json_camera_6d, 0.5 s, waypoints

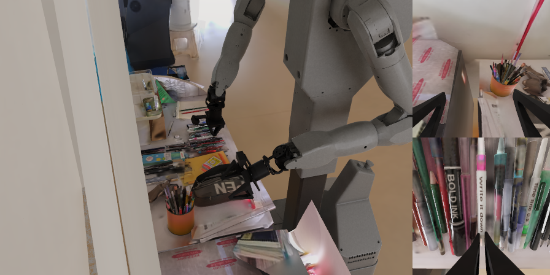R 35 -18 2296, -4 78 63, -25 -62 75, 6. L 72 164 1704, -88 47 11, -24 -62 74, 89. Base. Head -25 62. Camera 1469, 0 -77 -64
{"right": {"position": [0.035, -0.018, 2.296], "rotation": [-0.968, 0.124, -0.219, -0.249, -0.616, 0.748], "gripper": 0.006}, "left": {"position": [0.072, 0.164, 1.704], "rotation": [-0.417, -0.626, -0.659, -0.242, -0.622, 0.745], "gripper": 0.089}, "base": [0.000, 0.000, 0.000], "head": [-0.431, 1.077]}

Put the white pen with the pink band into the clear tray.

{"right": {"position": [0.035, -0.045, 2.279], "rotation": [-0.969, 0.121, -0.213, -0.242, -0.617, 0.749], "gripper": 0.002}, "left": {"position": [0.072, 0.164, 1.703], "rotation": [-0.417, -0.627, -0.658, -0.242, -0.621, 0.745], "gripper": 0.089}, "base": [0.000, 0.000, 0.000], "head": [-0.431, 1.076]}
